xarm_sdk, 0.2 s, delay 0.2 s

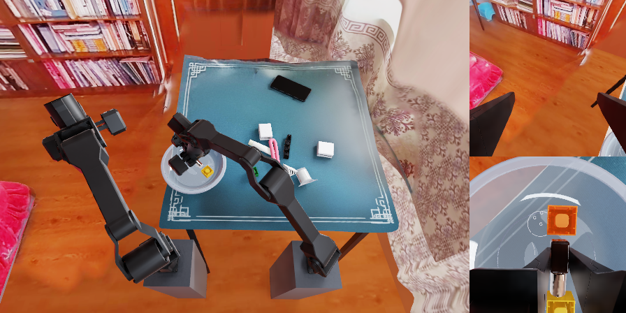R 349 177 38, 21 21 -95, 71 -71 0, 15. L 294 435 284, 62 44 -65, 56 -83 -2, 86. Camera -146 33 920, 50 0 -87, 1 -100 1
right.set_servo_cartesian([349.2, 177.1, 37.5, 179.9, -17.4, 45.1])
right.set_gripper_position(151)
left.set_servo_cartesian([294.2, 434.6, 283.6, -178.1, -49.5, 32.4])
left.set_gripper_position(850)

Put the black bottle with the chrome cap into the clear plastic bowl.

right.set_servo_cartesian([348.8, 176.5, 23.3, 180.1, -17.5, 45.2])
right.set_gripper_position(108)
left.set_servo_cartesian([294.2, 434.4, 283.4, -178.1, -49.6, 32.3])
